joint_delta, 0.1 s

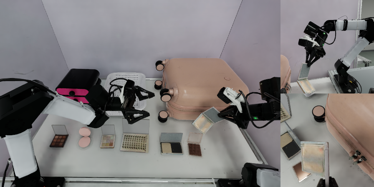R joints -6 49 48 -57 -35 -49, 216 -327 227, 49 53 -69, 78 -62 8, 3. L joints -49 109 53 79 52 -19, 196 -28 308, -23 -94 24, -97 24 -1, 91. Camera -166 0 682, 75 1 -67, 1 -100 0

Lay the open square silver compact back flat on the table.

R431607573363548335497 L500502500498498501501
